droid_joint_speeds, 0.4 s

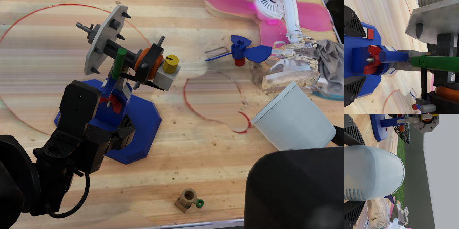R joints 33 -25 -16 -94 -34 -20 52, 381 -311 64, 79 61 -8, 61 -79 -6, 95. L joints 107 117 68 -125 79 1 40, 454 85 71, 72 -38 -59, -47 -88 0, 73. Camera 4 201 850, 48 -26 -84, -16 -96 21

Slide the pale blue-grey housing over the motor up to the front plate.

[0.43, -0.45, -0.25, -0.99, -1.15, 1.46, -0.36, 0.22, -0.08, -0.51, -0.06, -0.29, -0.39, -0.07, -0.45, 0.31]
